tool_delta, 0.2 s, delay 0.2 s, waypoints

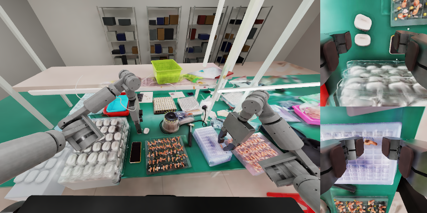R 468 732 397, 0 100 -2, 15 -2 -99, 46. L -164 682 542, 5 100 4, 6 4 -100, 102. Base. Camera 818, 0 65 76, 100 0 0

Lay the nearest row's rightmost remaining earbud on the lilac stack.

R406517492502499501499 L499500500501501500499 B500500500
